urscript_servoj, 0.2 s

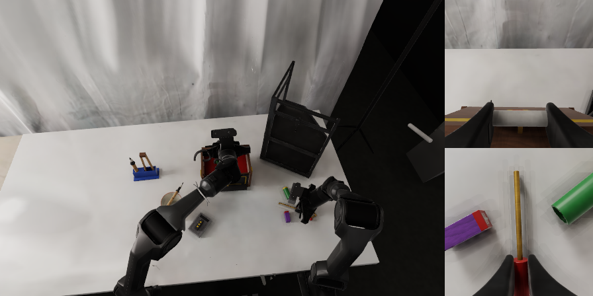R joints -13 100 -43 31 41 -104, 270 -301 16, 8 29 -95, 89 -44 -6, 13. L joints -51 116 -104 54 49 -74, 459 -27 238, 83 -3 -55, -3 -100 1, 46. Camera -121 25 1057, 56 -4 -82, -9 -100 -1
servoj([-0.2302, 1.7535, -0.7490, 0.5381, 0.7116, -1.8093]) # right
rq_move(221) # right
servoj([-0.8864, 2.0281, -1.8094, 0.9417, 0.8571, -1.2867]) # left
rq_move(137) # left

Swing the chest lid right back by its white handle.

rq_move(255) # right
servoj([-0.8276, 2.1265, -2.0137, 0.8706, 0.8784, -1.1492]) # left
rq_move(149) # left
